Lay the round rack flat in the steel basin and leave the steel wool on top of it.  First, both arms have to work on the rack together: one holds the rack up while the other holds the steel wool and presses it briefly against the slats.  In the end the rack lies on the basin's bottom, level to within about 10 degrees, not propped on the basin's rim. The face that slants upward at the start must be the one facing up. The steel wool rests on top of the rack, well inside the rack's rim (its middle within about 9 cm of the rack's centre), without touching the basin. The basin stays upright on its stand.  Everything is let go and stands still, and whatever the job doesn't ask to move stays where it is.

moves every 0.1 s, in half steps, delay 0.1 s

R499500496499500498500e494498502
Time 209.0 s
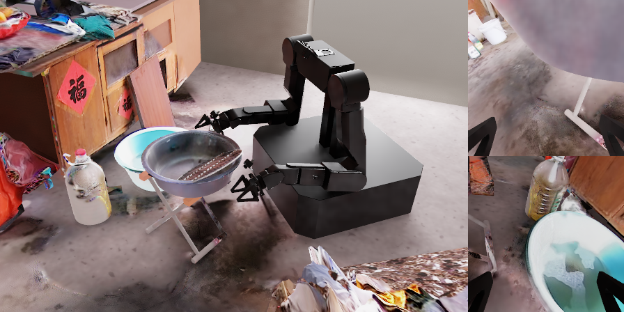C535 R458778688412535467456469584099e561774750 L498778581411533468478532592099e617775602

R498500482494498494500e475494509 L499496498
R499508462490496485500e450486522 L499496498
R501518447490494478500e422478531 L499496498
R508536447493494468500e407470533 L499496498
R523564458500494457500e405460537
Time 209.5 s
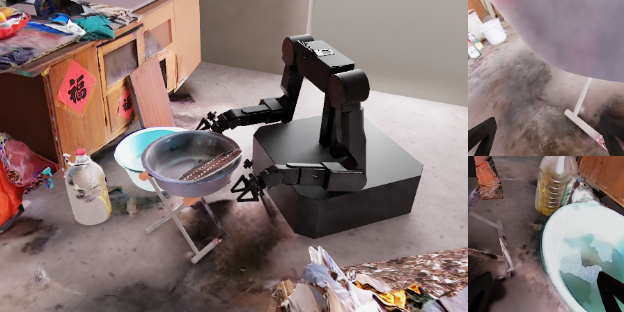C535 R459783681420547463453487587099e550770755 L498778581411533468478532592099e617775602

R536586478507498450500e406452539
R548600507517502446500e407446538
R555606533523504444500e415444535
R558600558529508447500e427444532
R552582571531510456500e440450526
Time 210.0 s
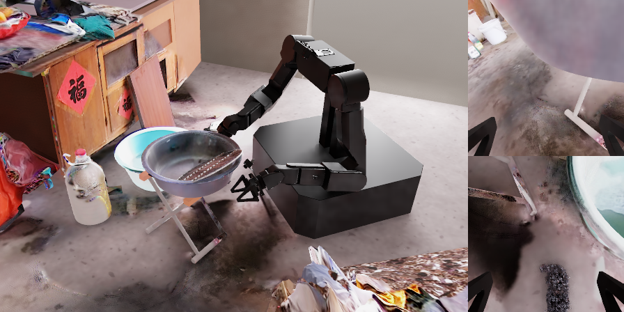C535 R473807684453585475456502590099e531760763 L498778581411533468478532592099e617775602

R541558562525508469500e456460520
R524536544517504482500e474474512
R508514519507500493500e486488504
R497502507
R496500505
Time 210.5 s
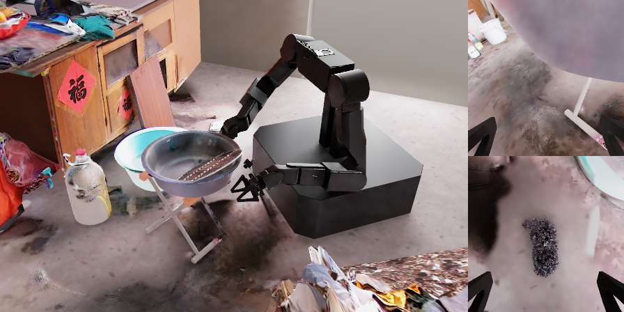C535 R479815693466593486460499592099e524754766 L498778581411533468478532592099e617775602

R498500504
R498502504
R498502504
R498502504
R498502504
R498502504
R498500504
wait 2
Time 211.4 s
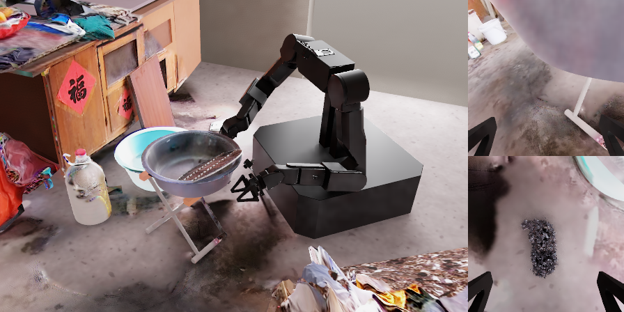C535 R479816693466593487460498592099e523753766 L498778581411533468478532592099e618775602

hold
R501510502504498495500 L516500494503502505500
R501518502505494489500 L533498488506504508500
R499528503509492484500 L560504474511506509490
R499536506512490482500 L575500469513510513490
R499540503512490482500 L578496465509508513495
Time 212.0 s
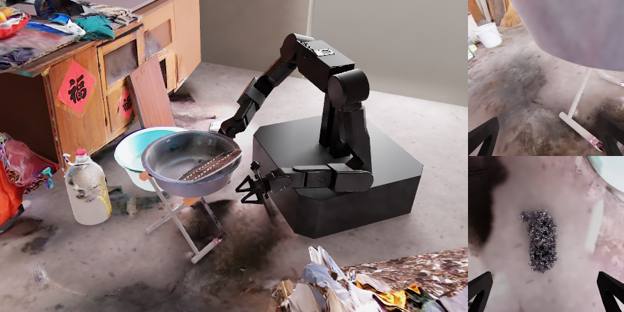C535 R479820694477597491454497589099e520752764 L505778578407527476481521596089e626772600

R501550502513488477492 L573486466515508512493
R506558494514486471492 L569476471526508509493
R501540490511492483500 L545476474512504507500
R499540488509492484500 L525466483516502502494
R507552493512486475500 L514456493531506499494
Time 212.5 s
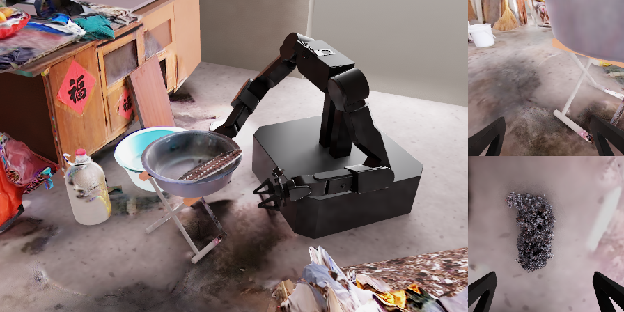C535 R480831696496600500444497583091e514751758 L518774572404525486485500599079e640765594

R498550482509492482500 L519436485530506502490
R491538475504498492500 L522436478528506503494
R499522481 L517440486529506500491
R504510485 L512444489529504497495
R506502487 L501436494529502497492
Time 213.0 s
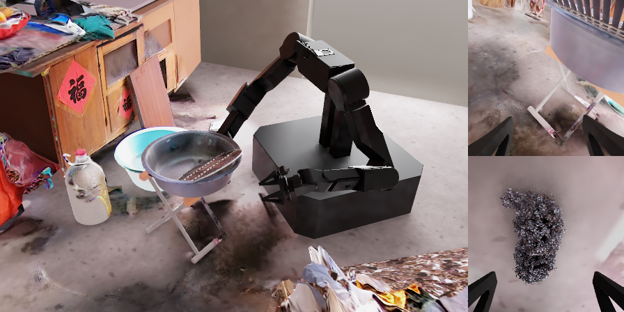C535 R478838695504600506442498581091e511752751 L522763569404530499489468594064e641763589

R504502485 L491432497531502496495
R504502485 L481424501529502497493
R506502484 L479426502526500495500
R506500484 L478424507528502496493
R506500484 L477420508528504496500
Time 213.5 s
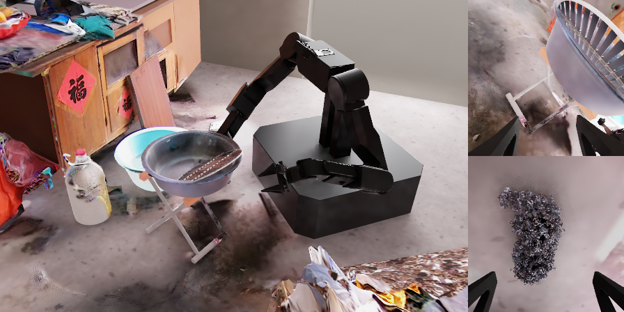C535 R478838696505600506442497581091e511752751 L520751570408539510483440578052e632763583

R506500484 L476422504526504495494
R506500484 L474424505528502496500
R506500484 L474432508529500493493
R506500484 L474436515526502492495
R506500487 L483454514512504497500
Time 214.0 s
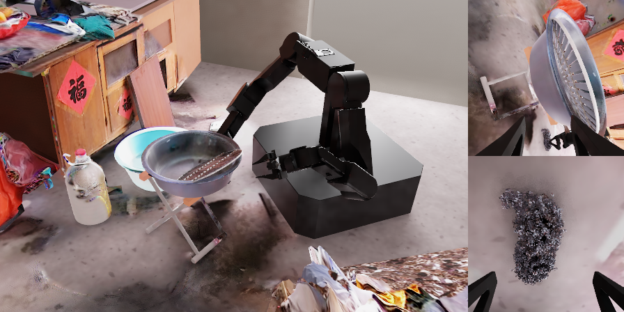C535 R479838694505600506441498581091e511753751 L514738570413544521474422556041e617762574

R503500493 L484466516511502495500
L486478522518498488500e465470458
L480468521513500494500e466466456
L487474516506500494492
L488484518507500493492
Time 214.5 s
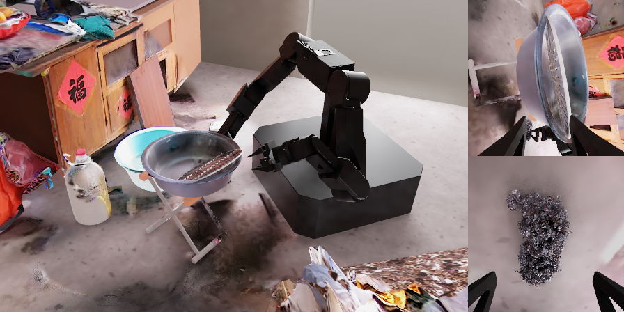C535 R479839694505600505441498581091e511753750 L511734572416549524465417544037e607757566

L487482521507500493500
L490482514506498494500
L491482511503500498500
Re492494498 L492486510503500498500e488478479
Re492494498 L492486510504498495500e486476476
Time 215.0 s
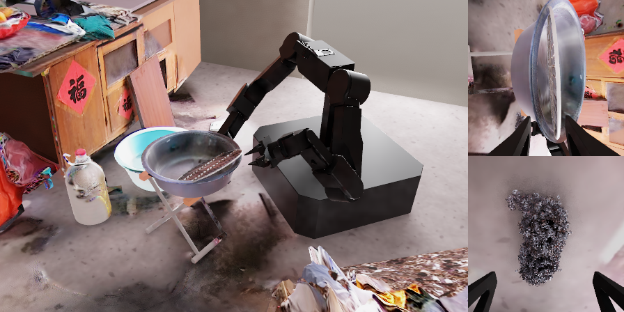C535 R480839693506600504441500581091e511753750 L508732576419552527459416535033e601753563

R493498504 L499488506
R490496507 L497484502
R493498507 L501492504
R493498507 L499494503
R493498507 L499492503
R493498507 L501492502
R493498507 L501492502
R494498506 L501492502
R494498506 L501492502
R497498502 L501492502
R497498502 L500494500
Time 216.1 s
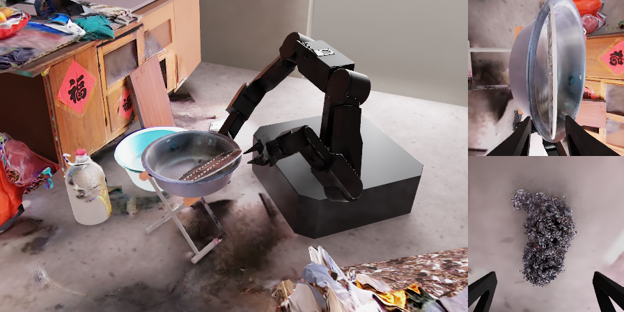C535 R480839693505600505441499581091e510752750 L508731576420553527457417535033e600751560

L500496500
R498500504
R498500504
hold
R499510503501502502495 L491500508
R499522503500504500495 L483504518500498500500
R503542508502504499494 L468512531500498500500
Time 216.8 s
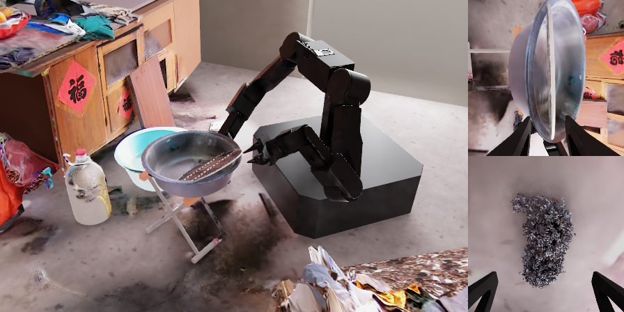C535 R478840693504600505442498581086e510753748 L507731577420554525456418536033e598751561

R508558504502506499500 L456522542501498502500
R514560500 L453528538
R519560507501502494500 L457530526
R519546511503502493500 L467526508
R516534513504504495500 L476522504505498497500
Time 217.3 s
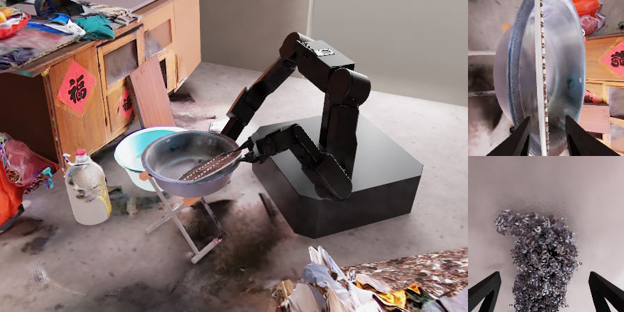C535 R478850694503600505443498582083e511755744 L498735584419553525457417536033e591754565

R515520504501502497460 L486514500503498498489
R519514499501500497460 L491512501505498497489
R518510498501500497460 L493510500503498498495
R518510498499500496460 L493508500
R518510498499500496467 L493508500
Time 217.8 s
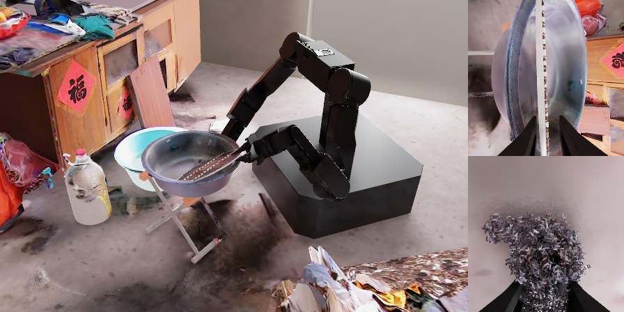C535 R477852694503600505444498583034e511756743 L497736584418553524457417536022e590755566

R518510498501500497467 L493508500
R516510499501500497467 L493508500
R517492496 L493508500503500498478
R515474497 L493508500503500498479
R512448492497496499490 L494506499503500498492
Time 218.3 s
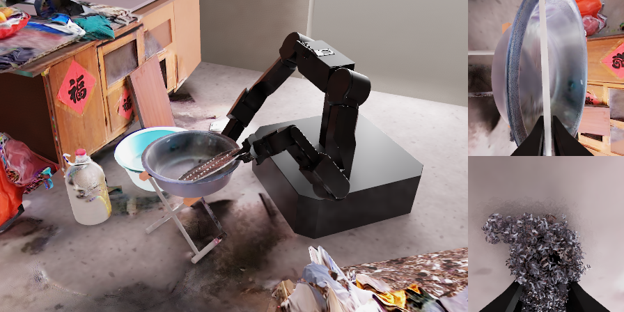C535 R479850693504600505444498583034e511755745 L497736584419553524457417536007e590755566

R506432501497494502490 L496504501502500499494
R501426504495494503490 L496504501502500499494
R501424494491490508490 L495498503502500499494
R502422484488486511490 L493490504
R503420483488486511490 L491482504
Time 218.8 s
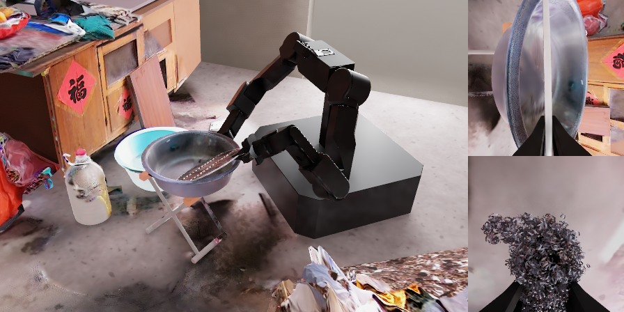C535 R480833692501600501439499579034e510751753 L496736584419554524455417535007e588754565

R499446491491492508490 L494484502
R499444491489492509490 L484482501499508503494
R497432492491490511490 L474480501501516504494
R494418492490488514490 L466478496502518503494e473488496
R493442493491492511490 L479488490503508501494e483494499
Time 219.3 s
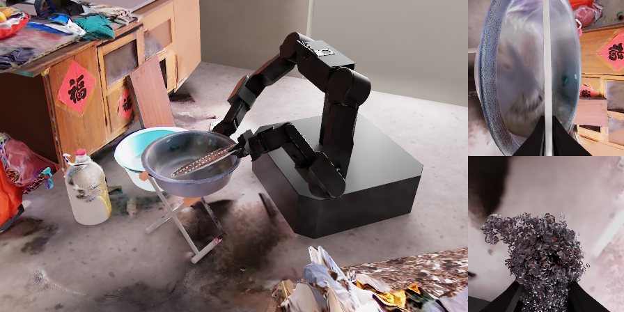C535 R481819689493600494432500573034e510746761 L492732587422552534462417540007e585752564

R491438487489490512490 L474494486502508503494
R493430490487488513490 L469494497503522505494
R491414487485484517490 L464494493505522504494
R490436492490490514490 L475496488504510502494
R492438488489490512490e490470521 L479500490506512501494
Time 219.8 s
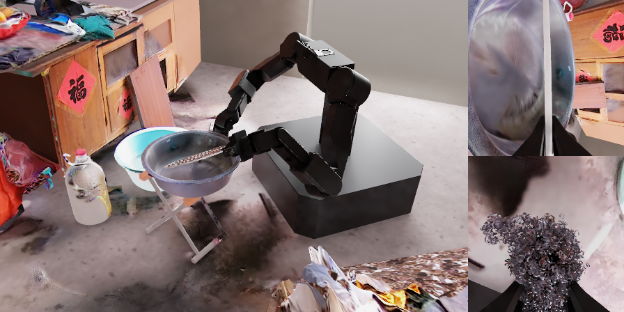C535 R481804686485598485424499565034e509740767 L486730585425550543470416545007e581749562

R497430488487486513490e491466523 L476500497505520504494e496480483
R498416489487484516490 L468500488505520504494e492472477
R503446493491490511490 L481504482500510500494
R502446489491488511490 L486504483503504498494
R494430487488486515490 L490498492501506502494
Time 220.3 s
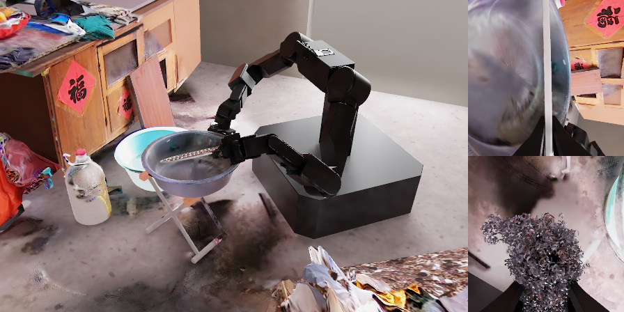C535 R482792683480594474418498557034e508735771 L482731585431547555480414547007e580746560

R489410488486486519490 L487496492501506502494
R490436492490492514490 L491496494e502478482
R494440487489488509490 L495498496e507480481
R494434484488484511490 L501498490
R486412483486486514490 L499496491
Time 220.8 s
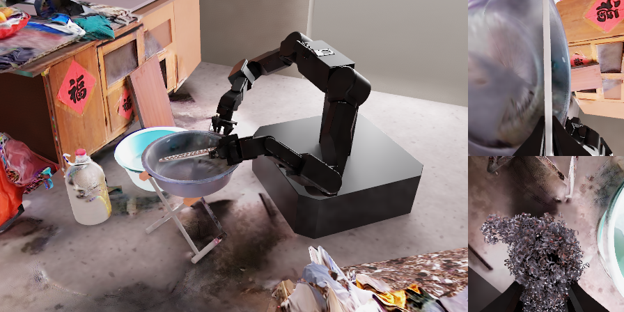C535 R481777679475589463411494546034e506730773 L480731585433547557481414548007e580744558

R489438491489492509490 L499496496
R492442484490488507490 L499496496
R492436481490484507490 L499496496
R480416477486484512490 L499496496e505488489
R484440487489490509490 L499496496e506486487
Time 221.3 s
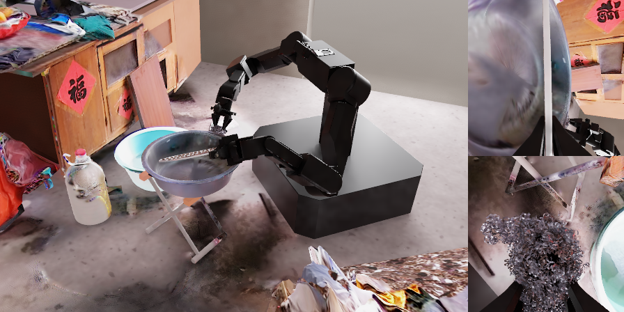C535 R480761673476584451406493534034e504725774 L480731585432546558482414547007e580743557

R487446487492490506490 L500498493
R488440479491484504490 L498496497
R474420472487484509490 L499494498
R476444482492492506490 L499494498
R478452478492490503490 L499496498
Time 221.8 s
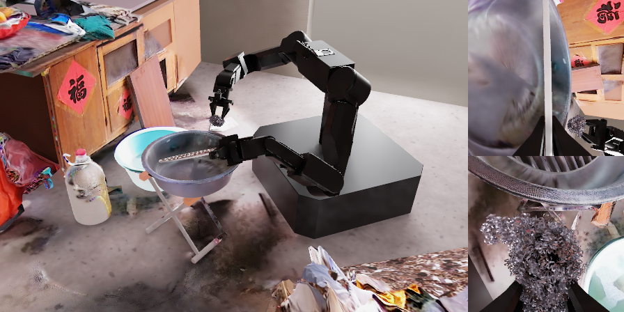C535 R478747668479579442403490522034e500719772 L480731585433547557481414548007e581742556

R484446465490482499490 L499496498
R471426457488482503490 L499496498
R475448473489490502490 L499496498
R476456471491490501490 L499496498
R483454461493484497490
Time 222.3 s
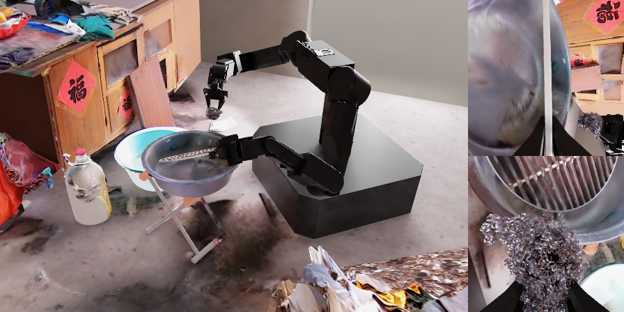C535 R476737661490575435400492506034e495715767 L480731585433547557481414548007e581742556

R473436446490482499490
R477454462493490500490
R474472462496494498490
R480472448498488497490
R477462429498486497490 Le503492493
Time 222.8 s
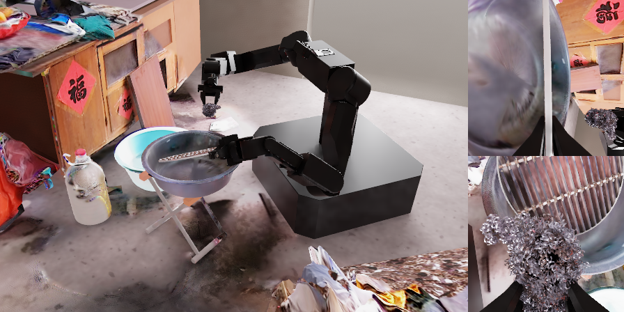C535 R472726650500572431401493493034e489713757 L480731585433547557481414548007e581741556

R484476451498492497490 Le504492492
R482496455502496496490
R484506443506492494490
R481498421506492494490 L499502503
R488494443502494496490e481474443 L499502503
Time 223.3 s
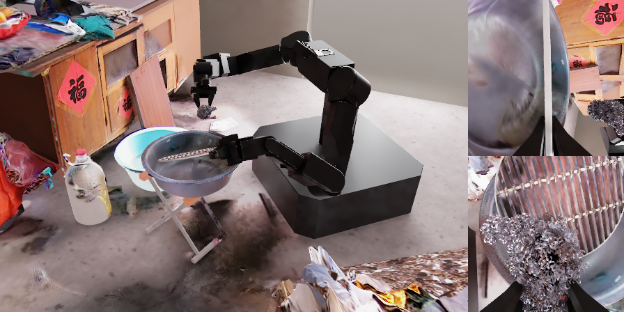C535 R469723635507573432401495484034e483709742 L480730584432546557482414548007e581740555

R488510453504498495490e485476452
R481526450509500496490
R482528430509500496490
R496516443505498497490
R489518452507500496490
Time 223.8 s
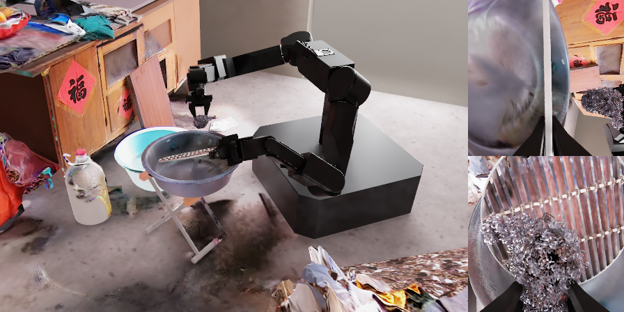C535 R468726621512576436402499481034e479705726 L480730584432546557482414548007e581740555

R482526447509502496490
R482532430509502496490
R498522446506498498490
R494526463506502498490
R488530472504502499490e503490464
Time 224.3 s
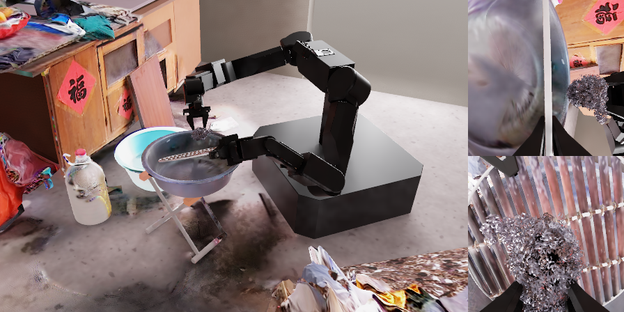C535 R466731610513579440402502481034e479704712 L480730584432546557482414548007e581740555

R491532468506502498490e503492462
R502526467506500498490
R503518472
R499520484
R499520491
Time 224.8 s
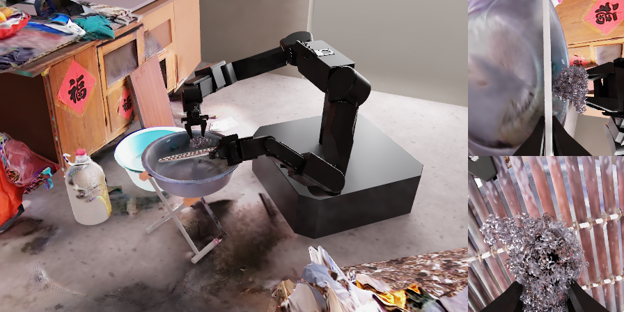C535 R464736604513580441402503482034e480703706 L480730584432546557481414548007e581740555

R505520489
R507522488
R508520490
R507522493
R507524493
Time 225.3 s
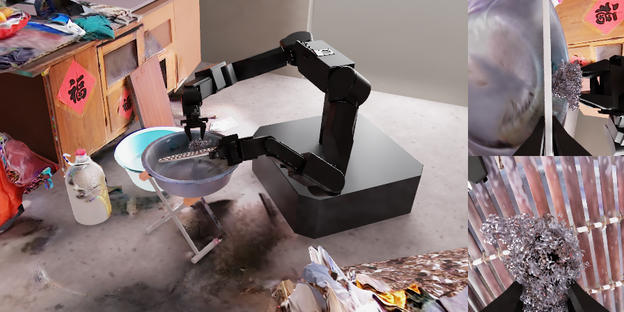C535 R464738602512580441402502482034e480703704 L480730584432546557481414548007e581740555

R508522494
R509518496
R505514497
R507514496
R505514497
R508512497
R506512498
R508512497
R506512498
R508512497
R508512497
R508514497
R508512497
R508512497
R508512497
R508512497
R508512497
R506512498
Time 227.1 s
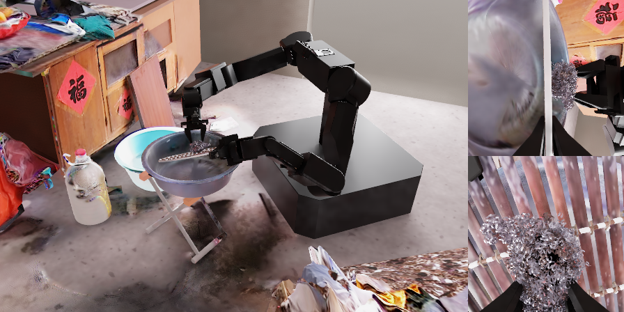C535 R465739602513580441402503482033e480704704 L480731584432547557481414548007e581740555

R505508497
R503506498
R503506498
R502504499
R502506499
R502506499
R502506499
R494514506
R484524513
R482528517
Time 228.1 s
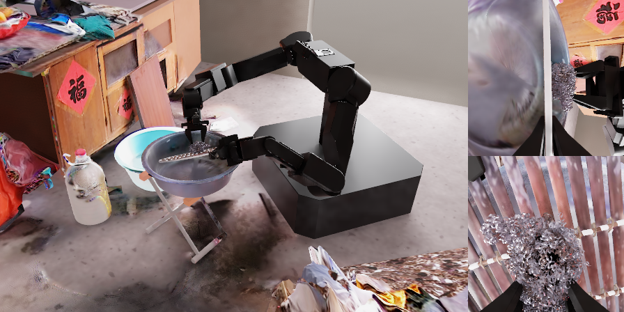C535 R465740602514579441402502480033e480704703 L480731584433547557481414548007e581740555

R480528521
R499514503
R517500486
R509496496506502501490 L494508509507498496494
R503496501507498503490 L488518515511494491494
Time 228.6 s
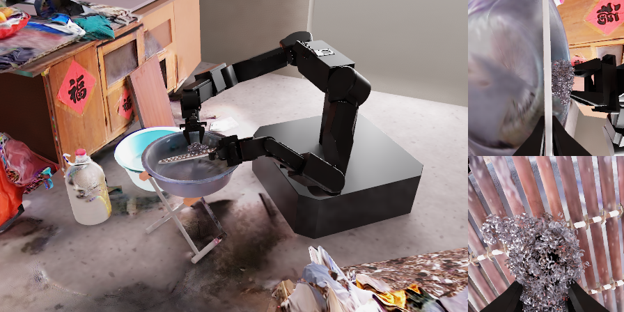C535 R463741602512581443401503484033e480704703 L480732584433547557479414547007e580741556

R474490519512500507490 L477536530518490483494
R449482532517506511490 L469550540523488480494
R430472539518510512490 L474558537510494479514
R425470543521510513490 L485562524497500478508
R446482531513510508490 L494544506493500483506
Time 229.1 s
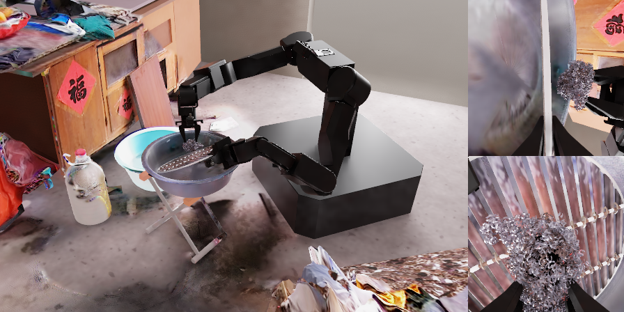C535 R454740609504590456401497486033e480698702 L475740591435551556465414538016e574743560

R447484528512510507490 L499538498488500479514
R443484538518508509490 L502544496478502471514
R448480530513510508490 L501534494484502479508
R450474526509508511490 L503536493483500478509
R451482531515506512490e503450486 L507554496478500467508
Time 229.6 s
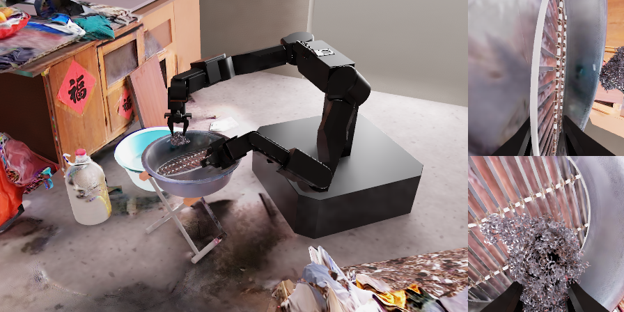C535 R444738616496594466401493491033e480691701 L475746591445567549453426548032e569735557

R452484529513508508490e504450485 L501550494472504466512
R463480520509506506490 L501548494473502467509
R483486507 L503554493474500465512
R496494498 L504556495474500465509
R499492498 L501550494472498468511
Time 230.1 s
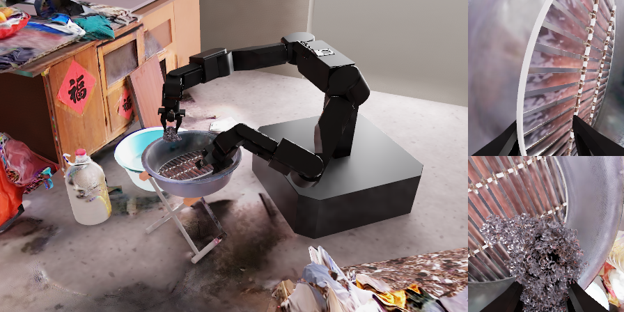C535 R437737620491596474401489494033e480685698 L475755589467589531437455564051e559723555

R497492499 L501546502473500470507
R506502491 L502534503485500481514e467460508
R513514484e503494493 L500520500496500493511e487476499
R529534471e504504488 L507498493499500496506
R540546466 L510486486
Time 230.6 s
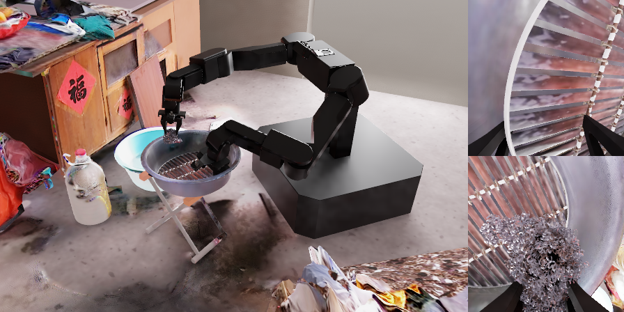C535 R438740618491596474401489496033e481686697 L475759590478595522434469568068e552714555

R545546460 L512480485
R547556462 L519466482
R543556464 L527452482502500499500
R539552464 L528446477
R538550467 L533450471504498502500e540452466
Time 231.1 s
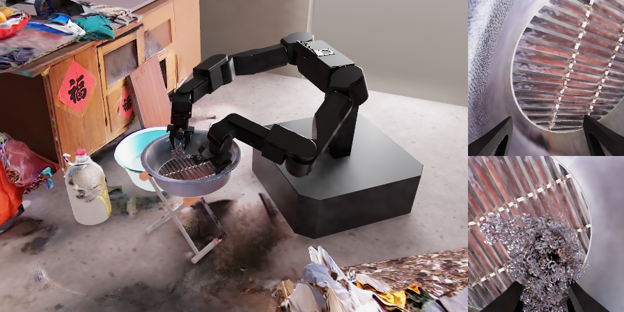C535 R447753609491596473401489495033e482692692 L478747585477595522433469567068e556707551

R533550471 L538452470506500506500e549456462
R529548476 L539456457502500506500
R521536484 L543464460506500506500
R511526491 L544464466510500508500
R501520497 L545466463510498508500
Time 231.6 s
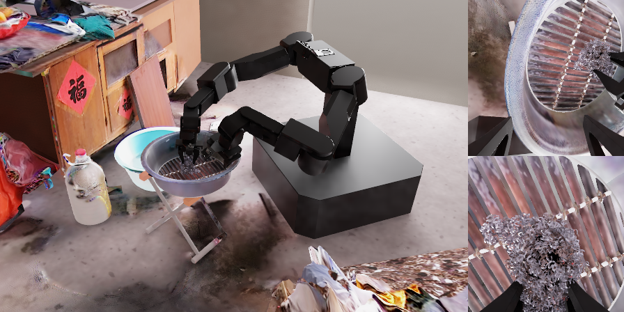C535 R454763603492596473401489493033e484698687 L486734577470591528436459565068e567699544

R496516501 L543480467508498504500e563482475
R498516501 L538492474508500502500e554484481
R498508501501502502534 L524500479
R498504501500500500534 L511502491
R500502500500500500529 L504508502
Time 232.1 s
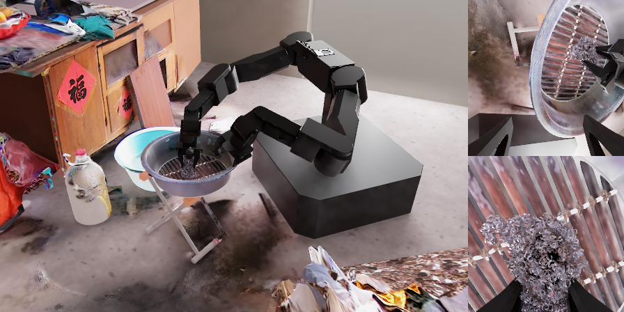C535 R454765603491596473401489494057e485699686 L492729571466588533437453562068e578696539

R498502501500500500509 L503508505
L503508505
L503508505
L503508505
R498474501 L503508505
R498444501 L502508503
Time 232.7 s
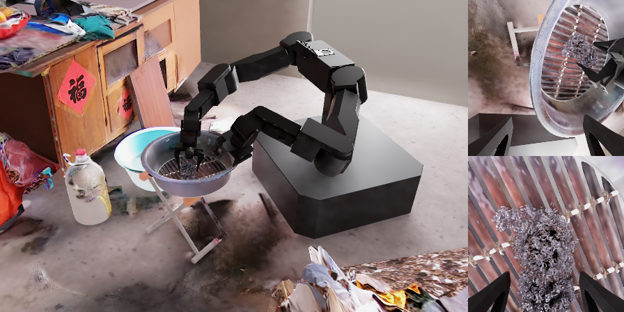C535 R454766604491596475401489494065e484698687 L492729571466588533437453562068e578696539

R502418503493500500500 L502508503
R502398503487500502500 L501506502
R499402517488500501500 L501506502e503488498
R498438516493500500500 L501506502e503486498
R509440513488498501500 L503504493
